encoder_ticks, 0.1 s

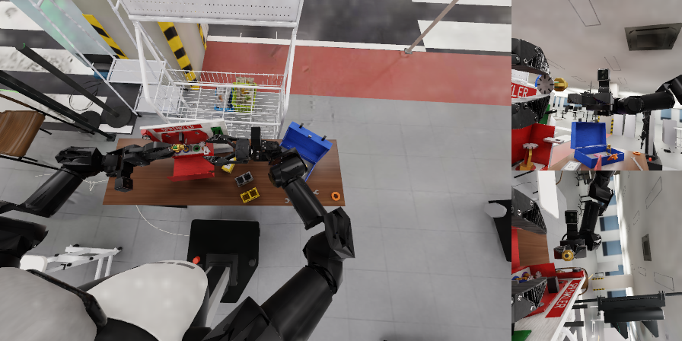R joints -40 -50 59 -84 -64 -10 62, 465 -62 299, 3 100 0, 100 -3 -10, 61. L joints -40 47 -53 -69 -46 -62 31, 467 69 298, 20 -96 18, -6 -20 -98, 27. Camera 240 -253 854, 26 0 -97, 2 -100 0
1598,1478,2723,1092,1316,1940,2754,61,1597,2580,1443,1265,1524,1344,2403,27

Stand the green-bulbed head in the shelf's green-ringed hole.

1600,1414,2724,1050,1306,1984,2741,62,1623,2639,1447,1157,1619,1408,2274,0
